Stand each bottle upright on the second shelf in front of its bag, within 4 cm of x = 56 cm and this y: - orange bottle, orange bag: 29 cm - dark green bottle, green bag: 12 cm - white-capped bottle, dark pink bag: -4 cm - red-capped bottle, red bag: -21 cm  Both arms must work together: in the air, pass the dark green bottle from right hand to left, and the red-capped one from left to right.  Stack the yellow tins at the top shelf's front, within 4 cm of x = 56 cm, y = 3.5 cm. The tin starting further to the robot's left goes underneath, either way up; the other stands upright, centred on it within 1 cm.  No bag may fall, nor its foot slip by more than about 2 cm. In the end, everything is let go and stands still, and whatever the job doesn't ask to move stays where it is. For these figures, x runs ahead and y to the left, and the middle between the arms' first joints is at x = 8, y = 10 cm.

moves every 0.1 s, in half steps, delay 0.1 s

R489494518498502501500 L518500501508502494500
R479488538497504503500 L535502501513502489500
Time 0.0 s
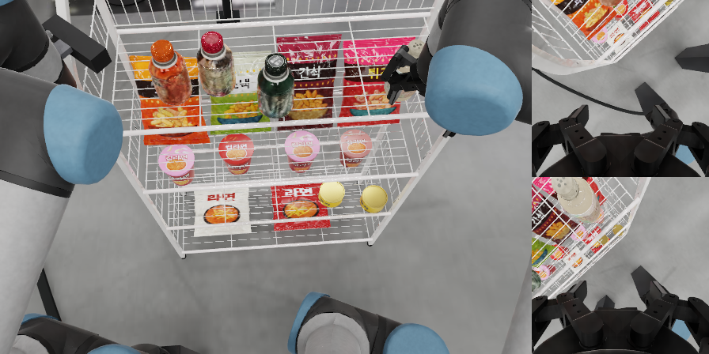C565 R559639337503600504578500438085 L430644330498600500579502439085

R446484566495506505500 L569504505527504478500
R418482587492508506500 L596506506538506469500
R379490597492510506500 L625506508549508460500
R348498597493510504500 L645506507557510452500
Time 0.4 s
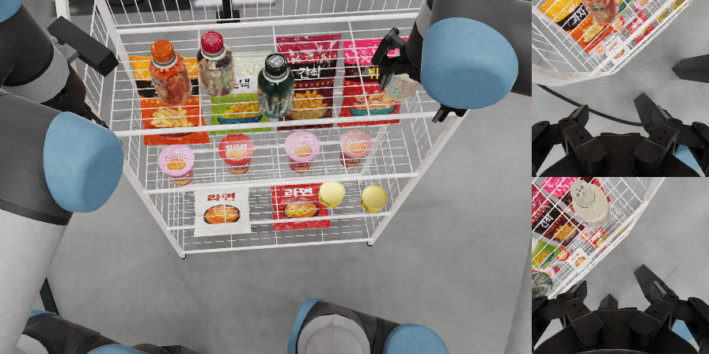C565 R554638344502600503577501436085 L437644331506599510579502438085

R323508590495510503500 L658506507561512446500
R307516581498508501500 L664506506562514442500
R308522571498506501500 L669506505562514441500
R312524564498506501500 L669504505562514441500
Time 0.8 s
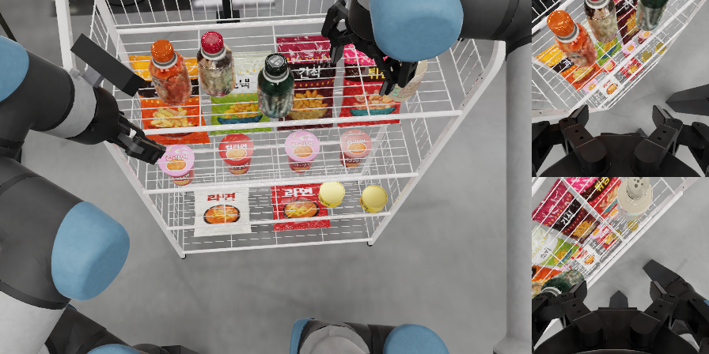C565 R534638356500600501574500433085 L456644333527590534576502435085

R331522555 L661504503560512442500
R349522549 L653504503555512445500
R377518538500504500500 L635504500547510449500
R400516532 L618504500541510455500
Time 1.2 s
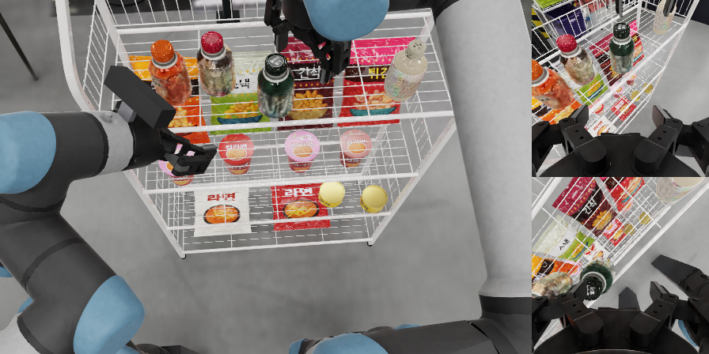C565 R514640363500600500573500432085 L476644334549570553572501431085

R432510520 L596504500533508464500
R457508513 L577506499527506470500
R478504506 L552506498518504480500
R489504503 L532508498511502489500
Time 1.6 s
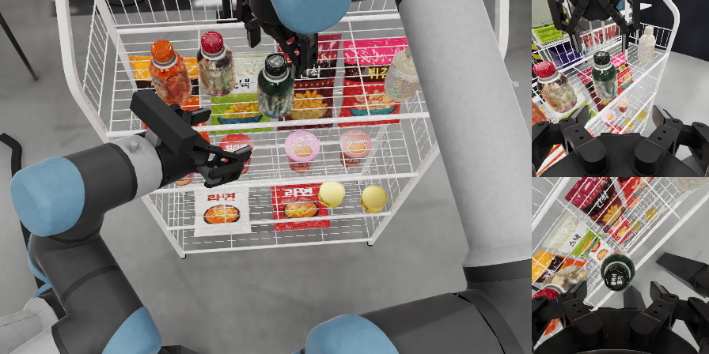C565 R504641366500600500572500431085 L488644334561552560570500429085

R494502500 L517508499505500495500
R496502501 L508508500
L504508501
L502508501
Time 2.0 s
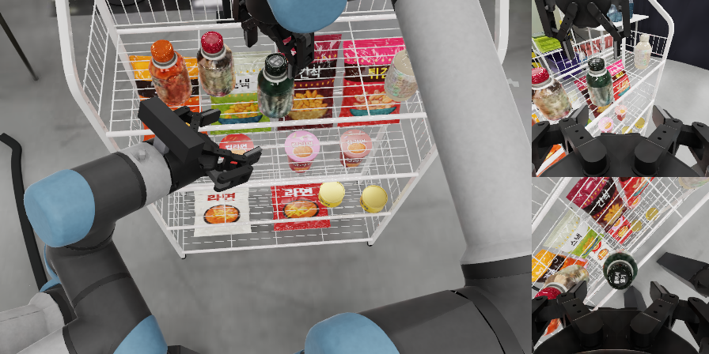C565 R503641366500600500572500431085 L491644334563547562570500428085

L500508500
L500508500
L500508500
L500508500
L500508500
L500508500
L500506500
hold
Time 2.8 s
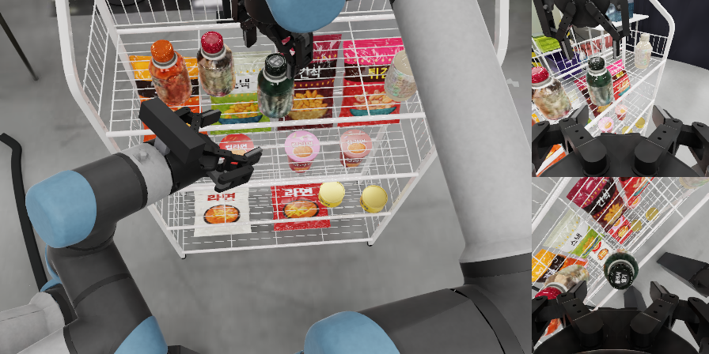C565 R503642366500600500572500431085 L491645334563547562570500428085

hold
hold
hold
hold
R508512502500500500479
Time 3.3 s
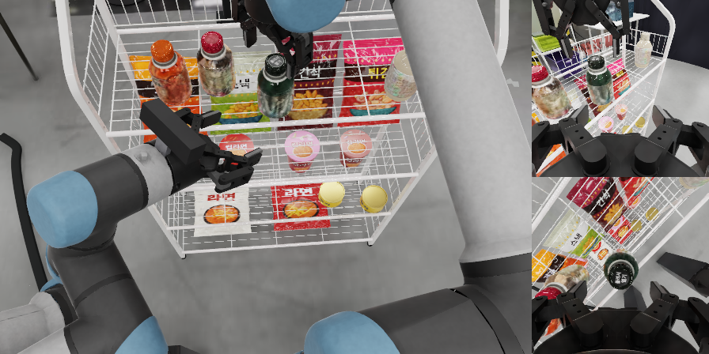C565 R503642366500600500572500431085 L491645334563547562570500428085

R513522504500500500479
R515532506500500500479
R513536506
R511532505500500500493
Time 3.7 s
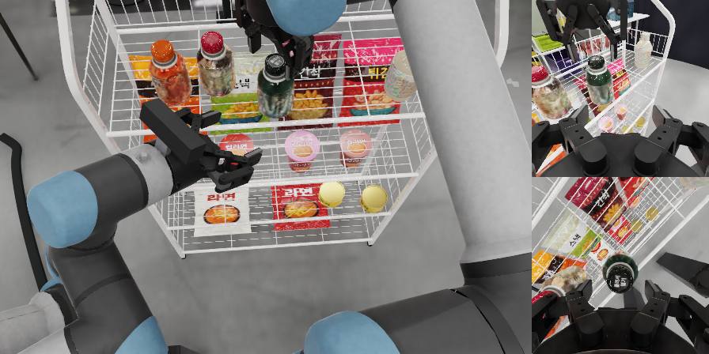C565 R504644367500600500572500431068 L491645334563547562570500428085

R507528504
R506520502500500500460
R504512501500500500460
R504506501500500500460
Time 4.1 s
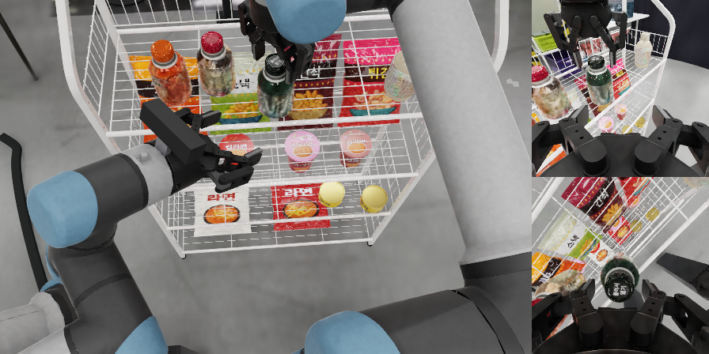C565 R505647367500600500572500431064 L491645334563547562570500428085

R504502501
R504502501500500500460
R502502499500500500461
R502502499500500500461
